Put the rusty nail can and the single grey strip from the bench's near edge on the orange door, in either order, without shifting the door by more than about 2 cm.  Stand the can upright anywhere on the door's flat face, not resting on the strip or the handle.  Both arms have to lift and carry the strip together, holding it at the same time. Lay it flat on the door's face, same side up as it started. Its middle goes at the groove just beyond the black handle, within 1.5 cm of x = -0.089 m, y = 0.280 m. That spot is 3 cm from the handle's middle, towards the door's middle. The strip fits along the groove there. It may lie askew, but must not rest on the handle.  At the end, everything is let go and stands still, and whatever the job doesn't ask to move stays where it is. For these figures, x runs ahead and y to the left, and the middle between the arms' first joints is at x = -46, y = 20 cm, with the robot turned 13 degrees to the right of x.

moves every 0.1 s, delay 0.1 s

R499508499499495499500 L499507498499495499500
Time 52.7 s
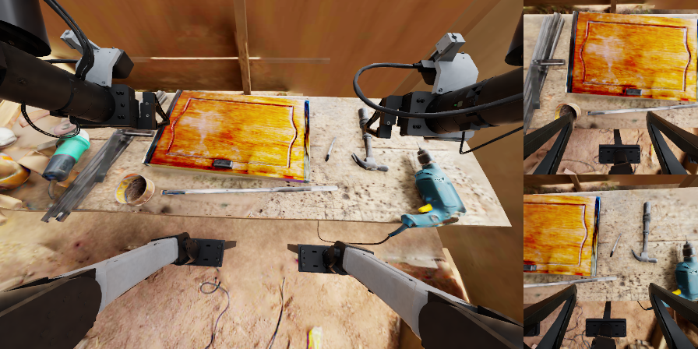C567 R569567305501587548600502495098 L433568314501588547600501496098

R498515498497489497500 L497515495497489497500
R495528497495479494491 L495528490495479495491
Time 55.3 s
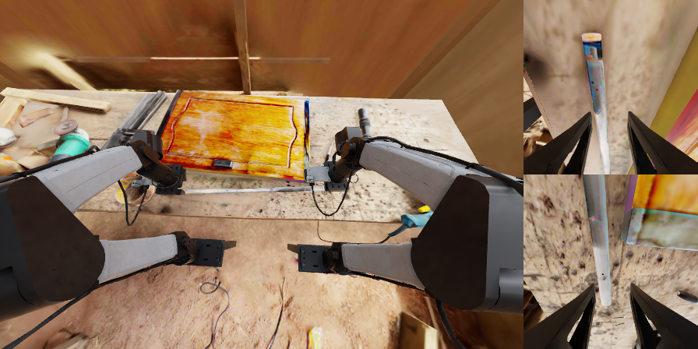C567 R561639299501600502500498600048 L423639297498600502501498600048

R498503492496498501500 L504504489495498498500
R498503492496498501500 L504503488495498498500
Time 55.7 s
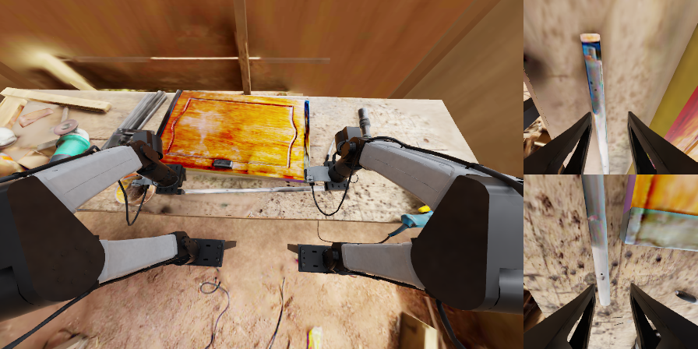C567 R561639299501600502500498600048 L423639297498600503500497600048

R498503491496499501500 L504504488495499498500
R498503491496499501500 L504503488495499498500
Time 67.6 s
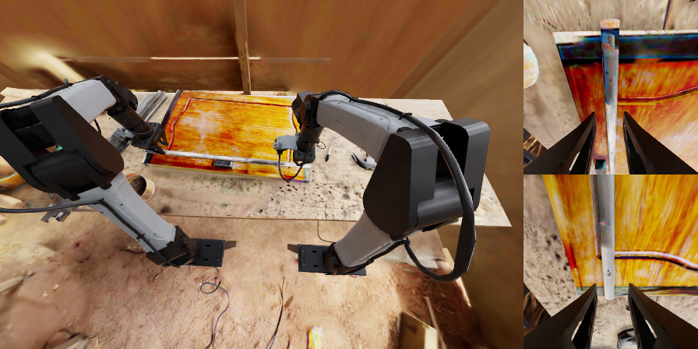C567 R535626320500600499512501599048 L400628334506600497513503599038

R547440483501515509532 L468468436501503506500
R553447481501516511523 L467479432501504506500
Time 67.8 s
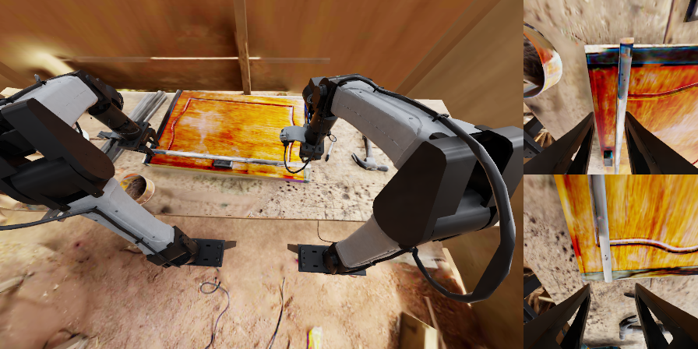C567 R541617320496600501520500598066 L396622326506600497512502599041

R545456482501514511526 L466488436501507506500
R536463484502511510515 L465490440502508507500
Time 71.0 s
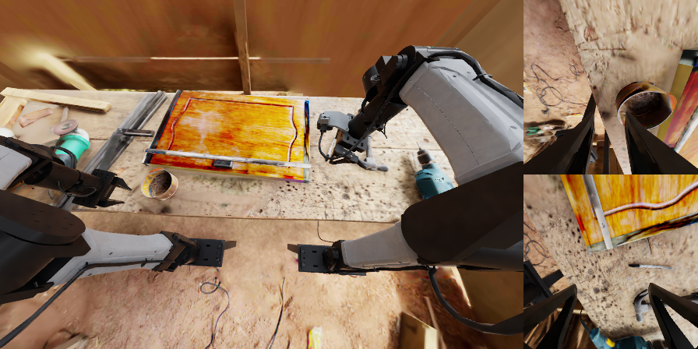C567 R557604315484599502538504592097 L388622285505600500524498597041

R500492499 L529508504498495506500
R500492499 L512513503499495507500
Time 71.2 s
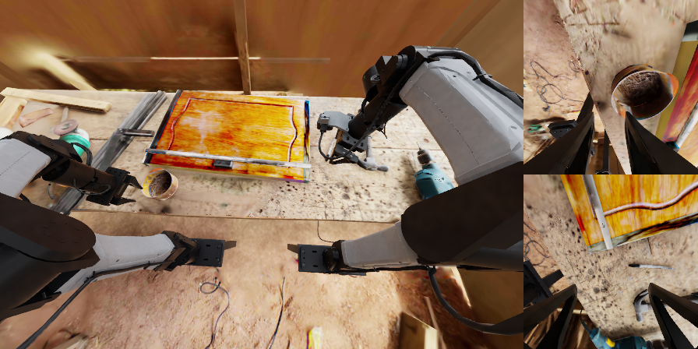C567 R557604315484599502538504592097 L395622285506600499525499597041

R500492499 L500513505501496509500
R500495499 L489506506503496510500
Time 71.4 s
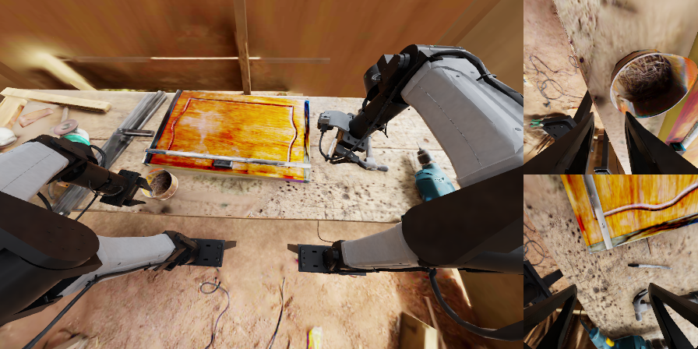C567 R557603315485599504538502593097 L401627284509600496524502597041

R500498500 L487500506503497510500
L486495506503498510500
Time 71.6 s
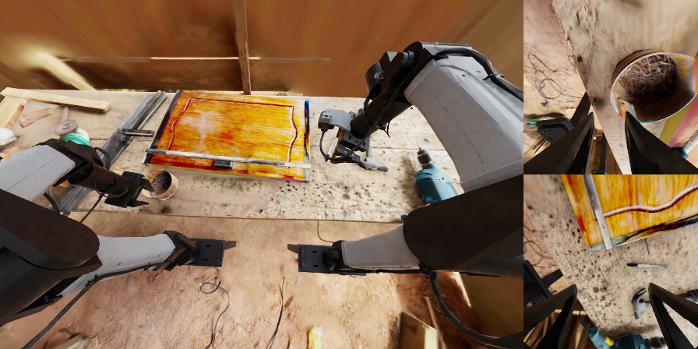C567 R557602315485599505538501593097 L401628284509600496522502597041

L488494505502499509500
L489494504501499508500
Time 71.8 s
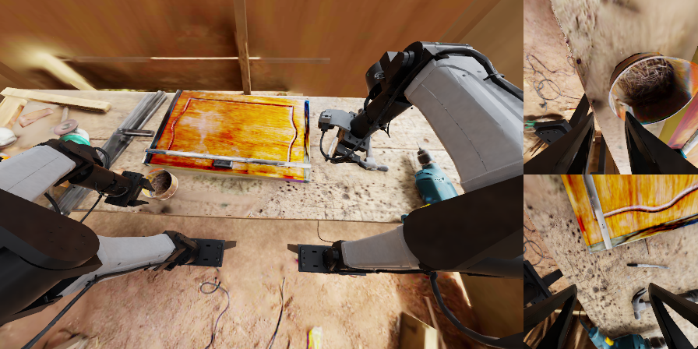C567 R557602315485599505537501593097 L401629285508600497521501598041

L489494503501499508500
L489494503501499508500
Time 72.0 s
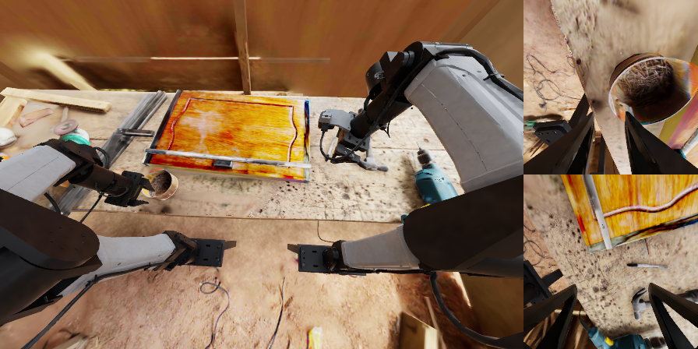C567 R557602315485599505537501593097 L401629285508600497521501598041

L489494503501499508500
L489494503501499508500
L489494503501500508500
L490494503501500508500
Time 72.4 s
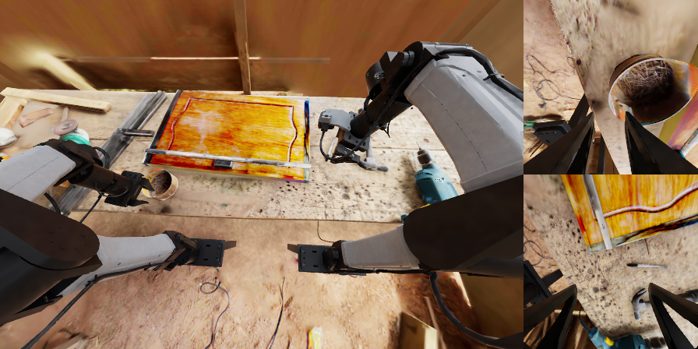C567 R557602315484599505537501593097 L400629285507600498521501598041

L492495502501500506500
L493496501501500505500
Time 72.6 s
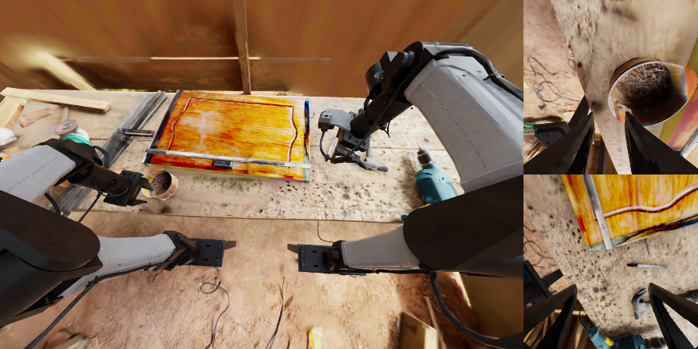C567 R557602315484599505537501593097 L400628286505600498521501598041

L494496501500500504500
L494496501500500504500
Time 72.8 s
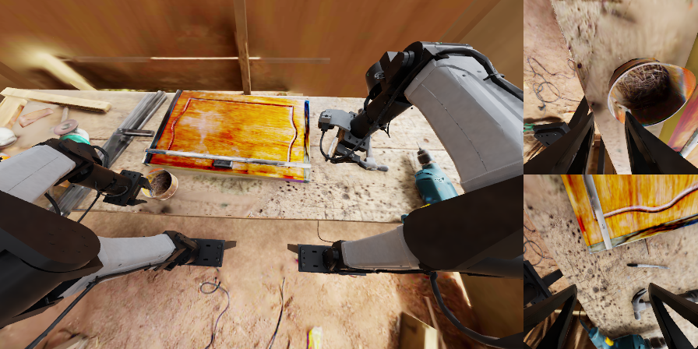C567 R557602315484599505537501593097 L399628286504600498521501598041

L495496500500500504500
L495496500500500504500
L495496501500500504500
L495496501500500504500
L495496500500500504500
L495496500500500504500
L495496500500500504500
L495496500500500504500
L493502501500500504500
L491507502500500504500
L491518502500500503500
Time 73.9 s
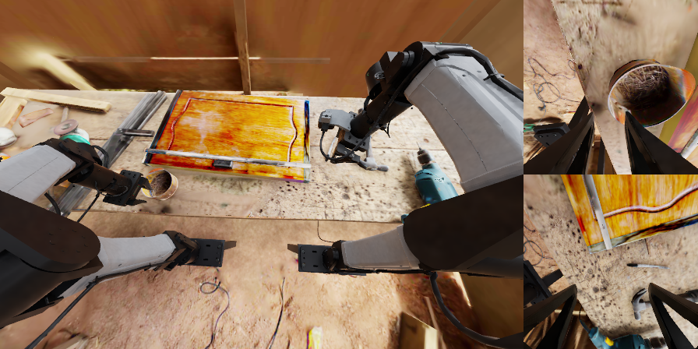C567 R557602315484599505537501593097 L399628286503600499521501598041

L493528500
L495531499499500501494
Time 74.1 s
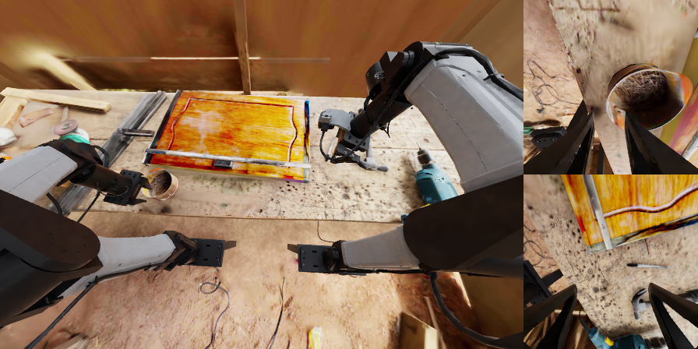C567 R557602315484599505537501593097 L398630287502600499521500598041

L495529500499500502494
L494518502500501503460
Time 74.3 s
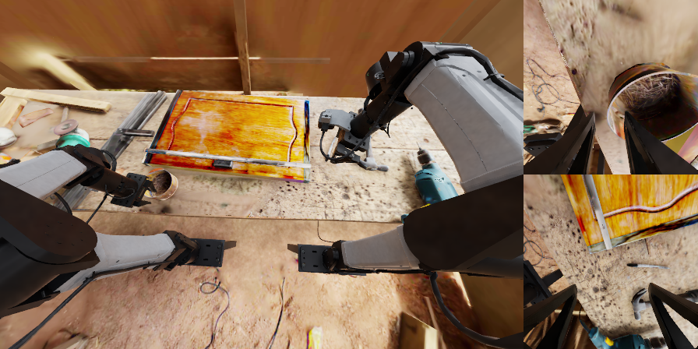C567 R557602315484599505537501593097 L399635286503600498521501598038

L493510502501500503464
L494505501500500502486
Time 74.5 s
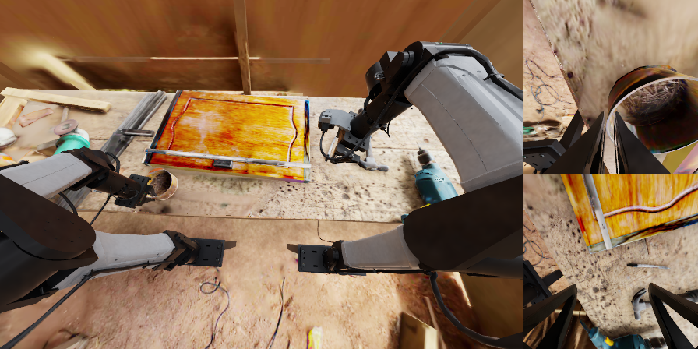C567 R557602315484599505537501593097 L398637286502600499521501598010

L495505499
L495505499
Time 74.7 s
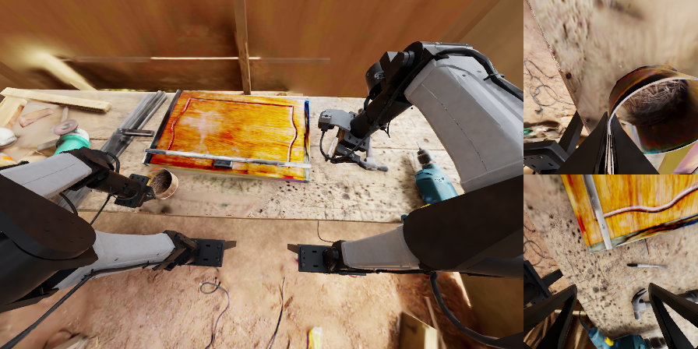C567 R557602315484599505537501593097 L398637287502600499521500598005

L495505499
L495497499
L495490499
L495474499
L495458499
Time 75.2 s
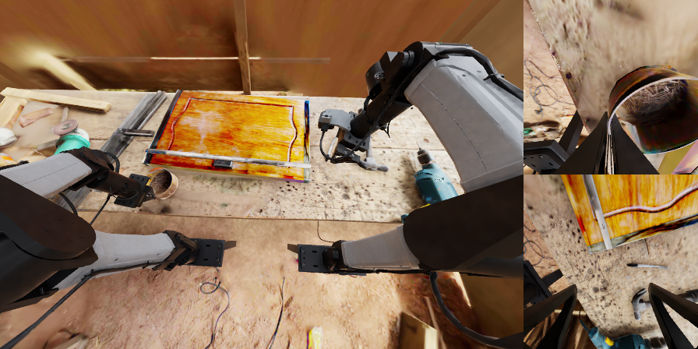C567 R557602315484599505537501593097 L398637286503600499521501598005

L495446501
L496441500
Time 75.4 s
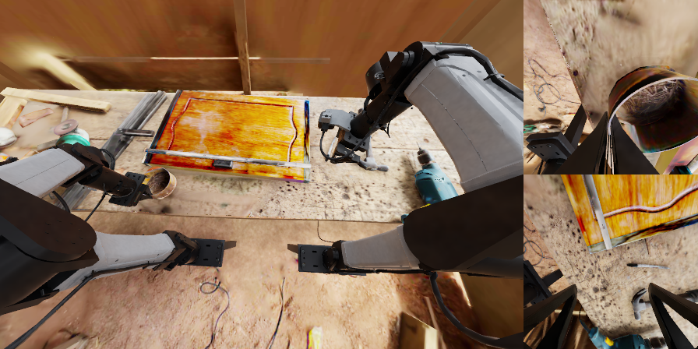C567 R557602315484599505537501593097 L397631287502600498521502598005

L500448497
L503457495
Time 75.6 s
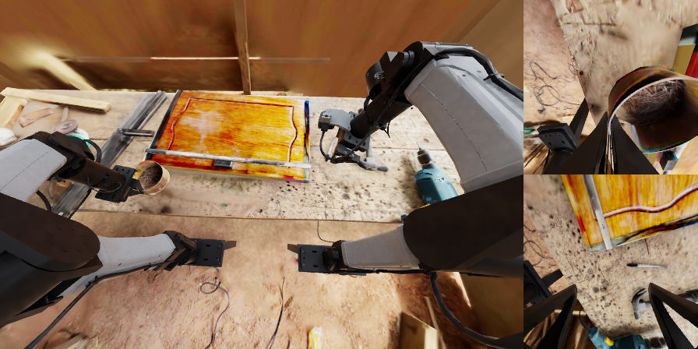C567 R557602315484599505537501593097 L396623288500600500521500598005

L504479493
L503495494
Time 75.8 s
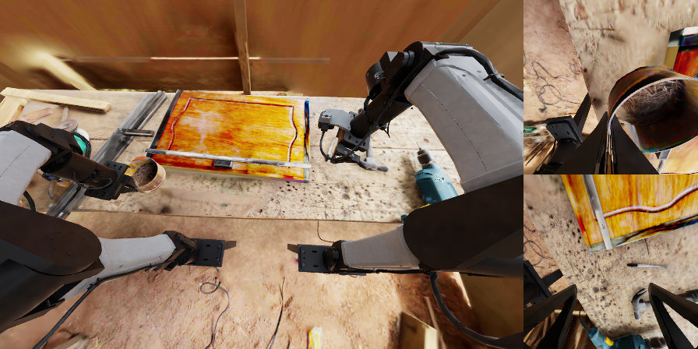C567 R557602315484599505537501593097 L396617288501600499521501598005

L501505496
L500508498
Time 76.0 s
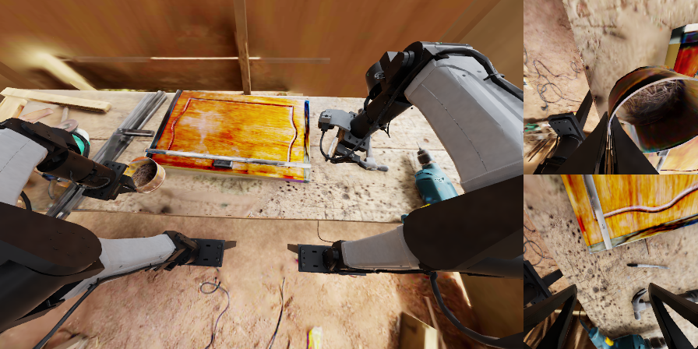C567 R557602315484599505537501593097 L397617287502600498521501598005

L498508500
L496507502502500503496
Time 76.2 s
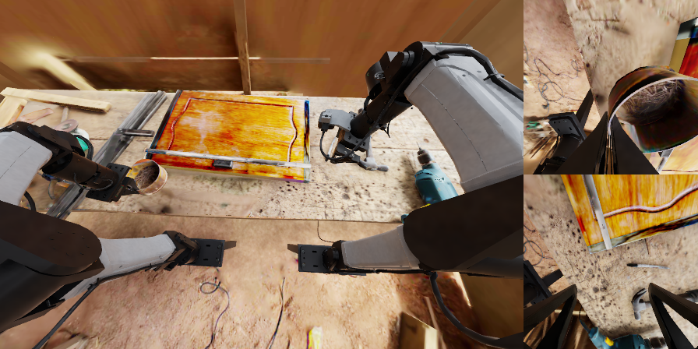C567 R557602315484599505537501593097 L398619286503600497521503598005

L495507502502500503496
L495507502502500503496
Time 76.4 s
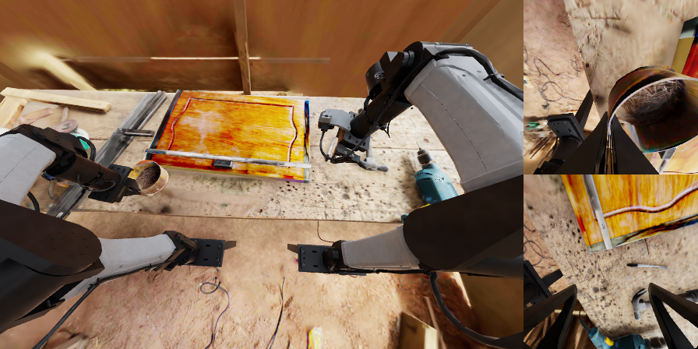C567 R557602315484599505537501593097 L398620286503600497521503598005

L495506503502500503496
L495503503502500503496
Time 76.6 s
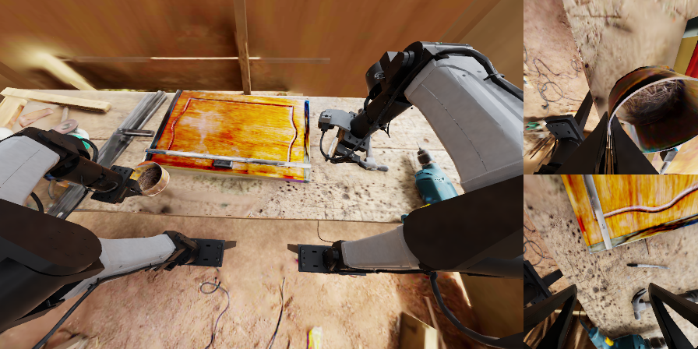C567 R557602315484599505537501593097 L398621286503600497521503598005

L495500503
L495499502
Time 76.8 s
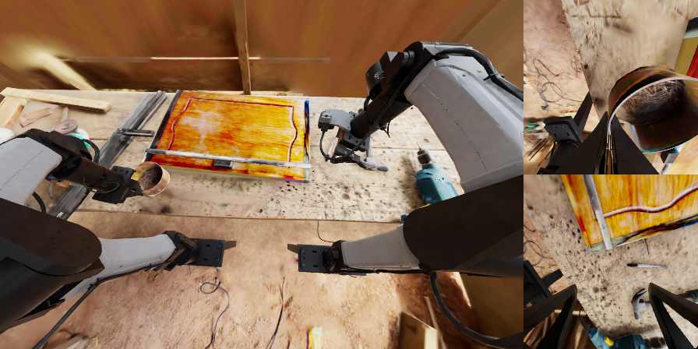C567 R557602315484599505537501593097 L398622286502600497521502598005

L496499502
L496499502
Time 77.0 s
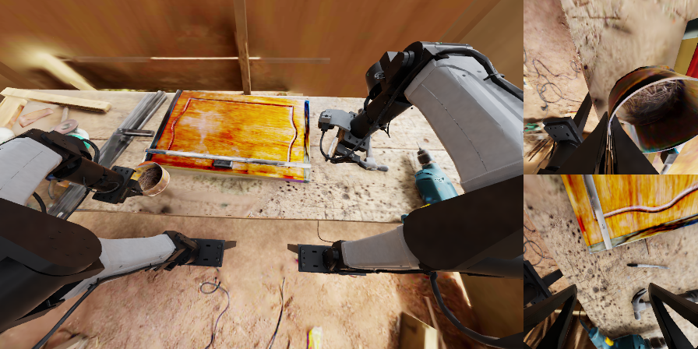C567 R557602315484599505537501593097 L398622286502600498521502598005

L496499501
L496499501
L496499501
L497499501
L497499501
L497499501
L498499501
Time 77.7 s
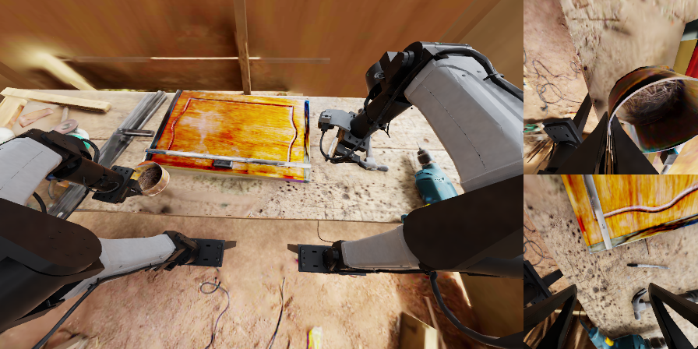C567 R557602315484599505537501593097 L397622286501600498521502598005

L498499501
L498499501
L498499501
L498499501
L498499500
L498499500
L498499500
L499498501
L499498501
L502494509
L506490517
L513482534
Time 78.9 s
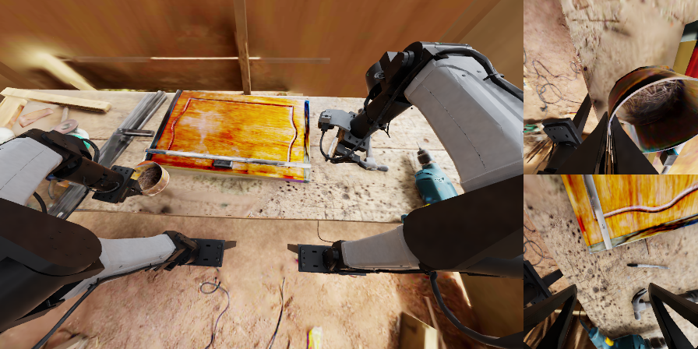C567 R557602315484599505537501593097 L398622287501600498521502598005

L518476548
L522476556
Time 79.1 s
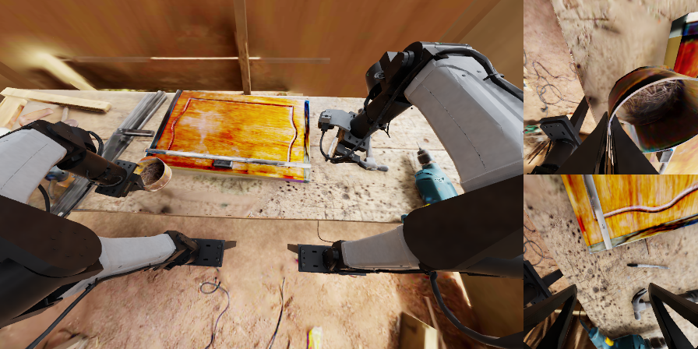C567 R557602315484599505537501593097 L400619292500600498523502597005

L524480555500496499496
L526486553498495498496
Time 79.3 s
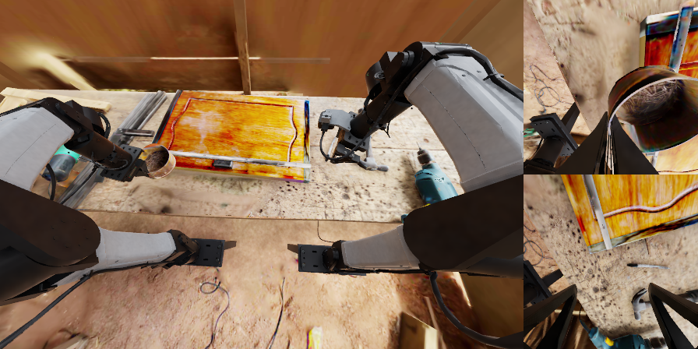C567 R557602315484599505537501593097 L404615303499600500525500597005

L526490553498495498496
L527495554498495498496
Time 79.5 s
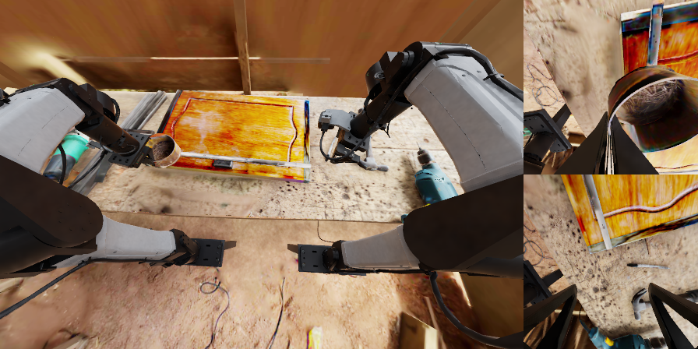C567 R557602315484599505537501593097 L408613312499600500525501597005

L527498555499495499496
L527501555499495499496
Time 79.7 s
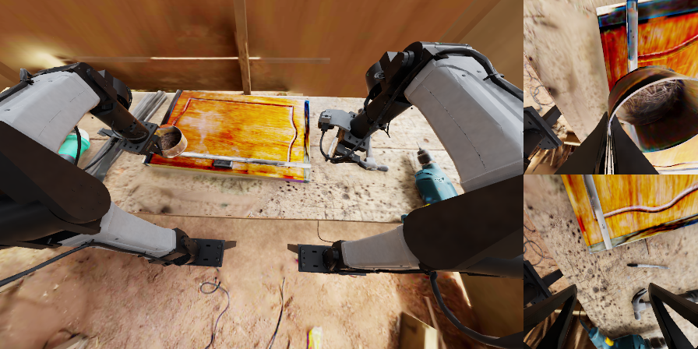C567 R557602315484599505537501593097 L413613321499600499525501597005

L527503555499495499496
L525511550499496499496
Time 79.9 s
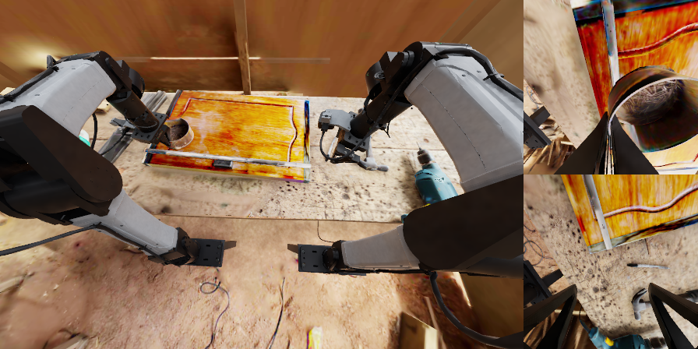C567 R557602315484599505537501593097 L417613331499600499524501597005

L523517545498496499496
L517526531498497499496
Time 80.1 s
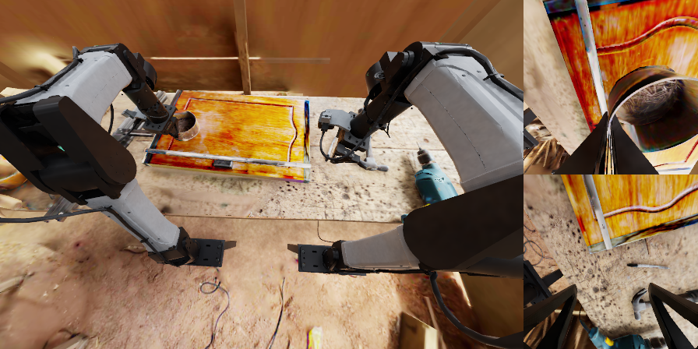C567 R557602315484599505537501593097 L421615340499600500524500597005

L512531522498497499496
L506532511499497499496
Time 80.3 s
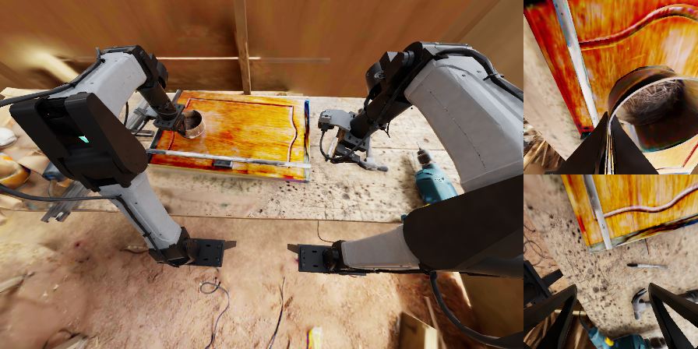C567 R557602315484599505537501593097 L424619345499600498523502597005

L503532509
L502529506
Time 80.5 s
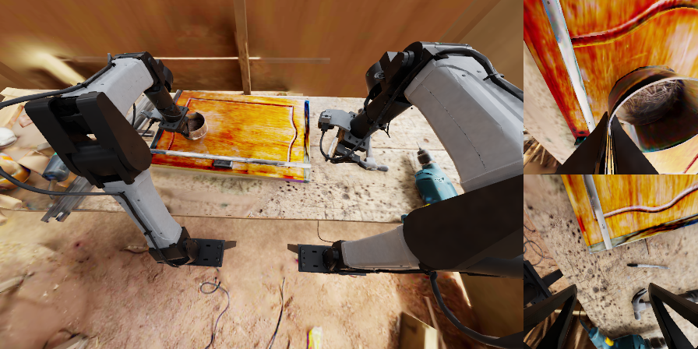C567 R557602315484599505537501593097 L425623346499600498522502598005

L502525506
L502517506
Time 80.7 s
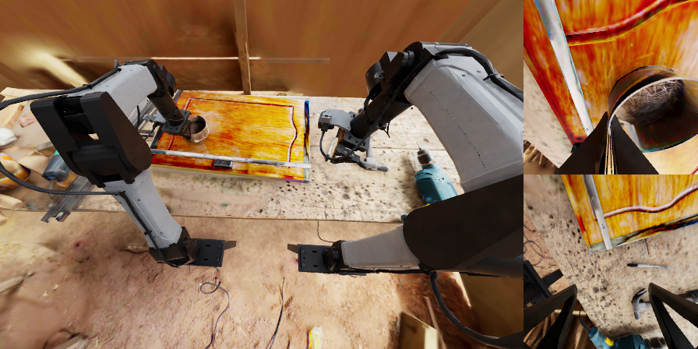C567 R557602315484599505537501593097 L425627346500600497521503598005

L502511505
L502509504
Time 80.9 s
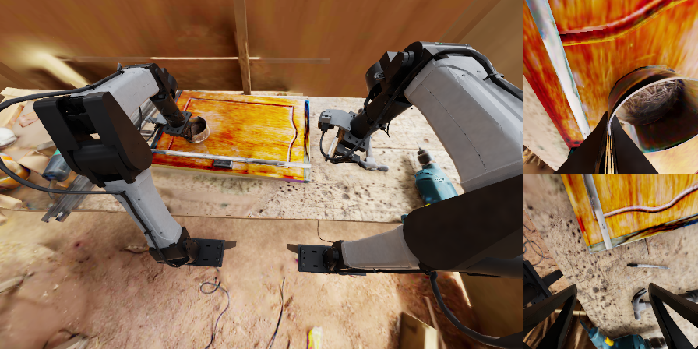C567 R557602315484599505537501593097 L425629346500600498521502598005

L502508502
L502508501
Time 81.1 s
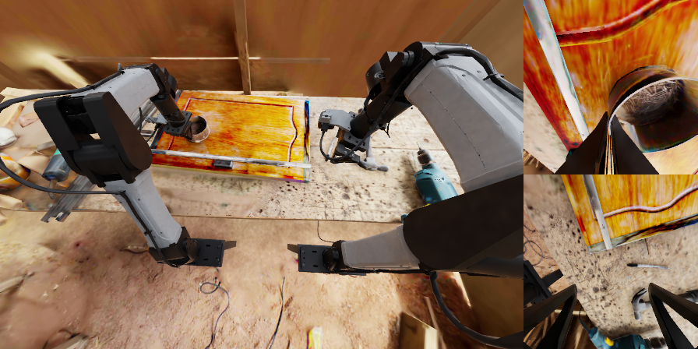C567 R557602315484599505537501593097 L425629347499600499521501598005

L503508501
L503508500
L502507500
L503507500
L503507500
L503507500
L502507500
L503507500
L502502500
L502498500
L502498500
L502498500
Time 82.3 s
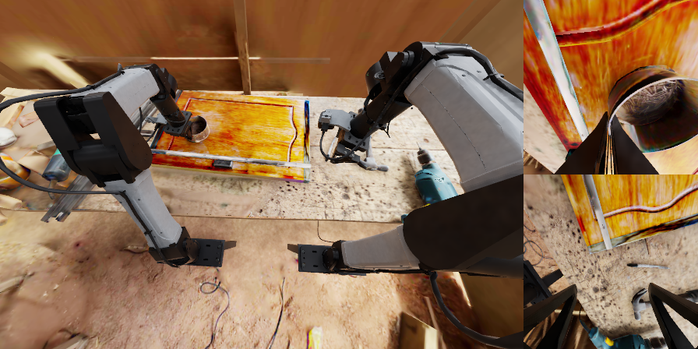C567 R557602315484599505537501593097 L425629347499600499520501598005

L502498501499500499532
L502498502499501499532
